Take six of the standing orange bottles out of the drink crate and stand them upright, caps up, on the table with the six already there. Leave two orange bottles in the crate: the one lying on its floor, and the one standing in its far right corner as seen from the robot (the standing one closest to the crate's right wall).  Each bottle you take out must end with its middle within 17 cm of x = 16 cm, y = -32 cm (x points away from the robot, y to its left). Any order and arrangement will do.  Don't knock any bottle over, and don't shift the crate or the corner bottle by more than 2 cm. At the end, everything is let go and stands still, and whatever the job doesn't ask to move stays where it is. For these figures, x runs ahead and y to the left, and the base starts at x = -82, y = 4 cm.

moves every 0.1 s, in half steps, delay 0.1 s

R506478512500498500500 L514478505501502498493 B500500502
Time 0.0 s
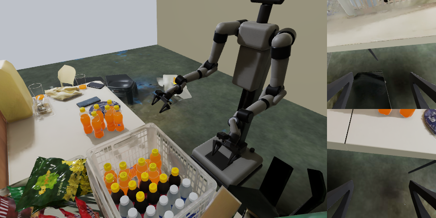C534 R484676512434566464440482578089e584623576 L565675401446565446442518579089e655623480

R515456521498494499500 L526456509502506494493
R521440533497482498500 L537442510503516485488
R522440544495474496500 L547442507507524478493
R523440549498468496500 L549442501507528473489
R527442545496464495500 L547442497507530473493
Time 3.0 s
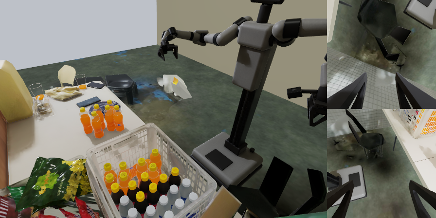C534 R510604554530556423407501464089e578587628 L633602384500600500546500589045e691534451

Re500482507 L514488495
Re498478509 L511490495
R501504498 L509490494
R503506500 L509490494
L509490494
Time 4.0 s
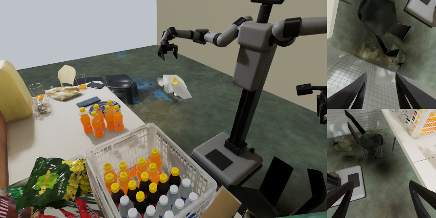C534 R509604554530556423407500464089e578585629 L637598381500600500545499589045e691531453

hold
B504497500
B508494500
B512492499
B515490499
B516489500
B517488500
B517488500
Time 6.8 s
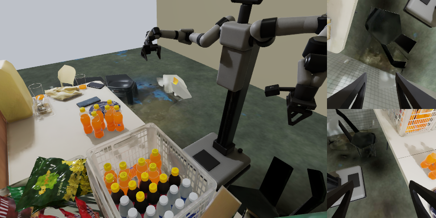C534 R480604552530556423407500464089e549585627 L608598379500600501545499589045e662531451

B516489499
B516489500
B516489500
B516488500
B517488499
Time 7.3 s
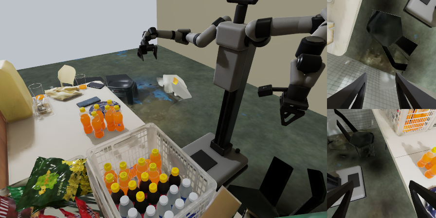C534 R474604551530556423407500464089e543585627 L602598379500600501545499589045e656531451

B517488500
B517488500
B516489499
B516489499
B516489500
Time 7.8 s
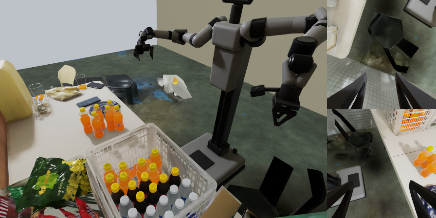C534 R468604551530556423407500464089e537585626 L596598379500600501545499589045e650531450

B516489500
B516488500
B516488499
B516488499
B516489500
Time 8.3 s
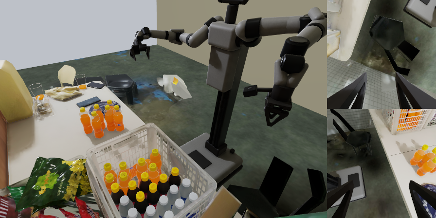C534 R461604551530556423407500465089e531585626 L589598378500600501545499589045e644531450

B517489500
B517489499
B517489499
B516488500
B516488500
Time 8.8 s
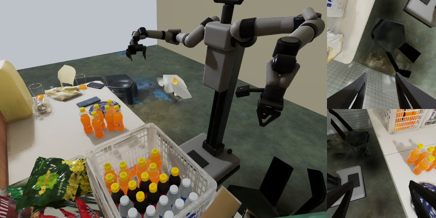C534 R455604551529556423406500465089e524585626 L583598378500600501545499589045e637531449

B516488499
B516489499
B516489500
B516489500
B516489500
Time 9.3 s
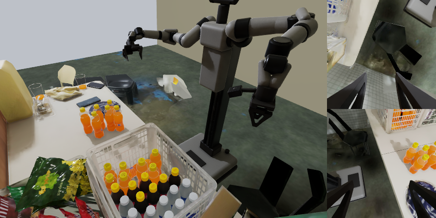C534 R449604551529556423406500465089e518585625 L577598378500600501546499589045e631531449

B516489499
B516489499
B516488500
B516488500
B517488499
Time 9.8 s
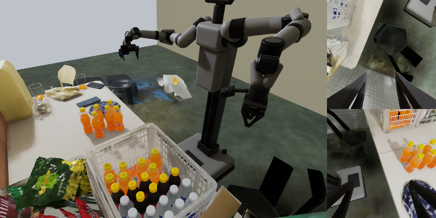C534 R443604550529556422406500465089e512585625 L570598377500600501546499589045e625531449

B517489499
B517489500
B516489500
B516489499
B516488499
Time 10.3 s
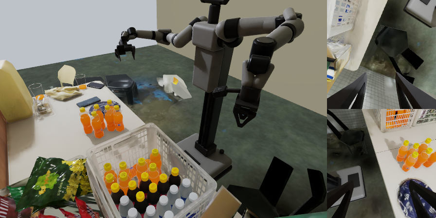C534 R437604550529556422406500465089e506585625 L564598377500600501546499589045e618531448

B516488500
B516488500
B516489500
B516489500
B516489499
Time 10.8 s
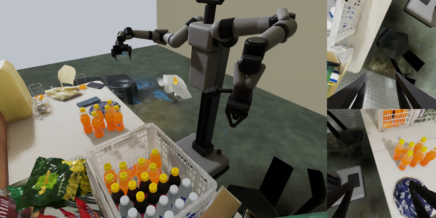C534 R431604550529556422406500465089e500585625 L558598377500600501546499589045e612531448

B517489499
B517488500
B517488500
B516488499
B516489499
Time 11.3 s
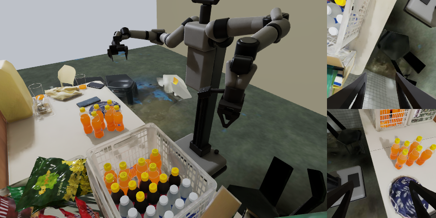C534 R424604550529556422406500465089e494585624 L551598376500600501546499589045e606531447

B516489500
B516489500
B516489499
B516488499
B516488500
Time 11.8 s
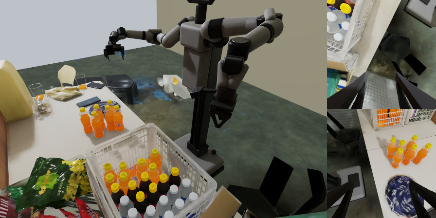C534 R418604549529556422406500465089e488585624 L545598376500600501546499589045e600531447

B516488500
B517489499
B517489500
B517489500
B516489499
